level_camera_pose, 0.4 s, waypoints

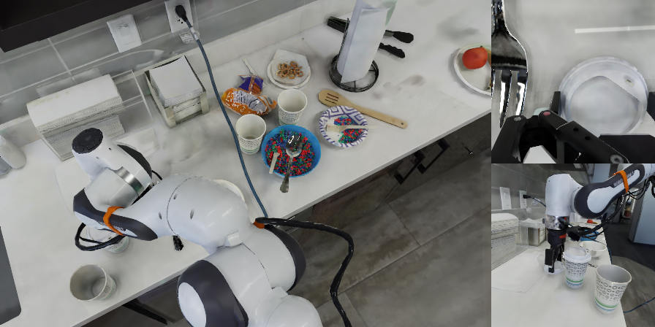R -338 1043 407, 0 100 -2, -91 -1 -42, 86. Camera 1052, 0 89 45, 100 0 0
R415761352500600498409499458086

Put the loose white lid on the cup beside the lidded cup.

R416761352500600500409500458087
